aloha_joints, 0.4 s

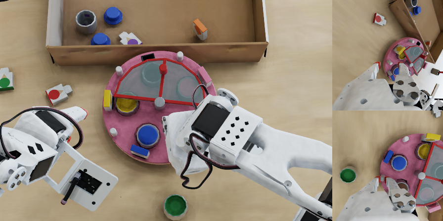R joints -58 -17 22 65 -44, 133 -27 41, 18 19 -96, 97 10 20, 8. L joints 33 -59 46 65 -7, 144 91 85, 49 -34 -80, 54 -61 59, 31. Camera -120 -2 700, 42 -3 -91, -4 -100 1
[0.579, -1.029, 0.801, 1.141, -0.119, 0.27, -1.004, -0.290, 0.382, 1.140, -0.766, 0.07]

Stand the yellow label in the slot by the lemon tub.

[0.513, -1.084, 0.782, 1.235, 0.657, 0.27, -1.076, -0.102, 0.183, 1.153, -0.787, 0.00]
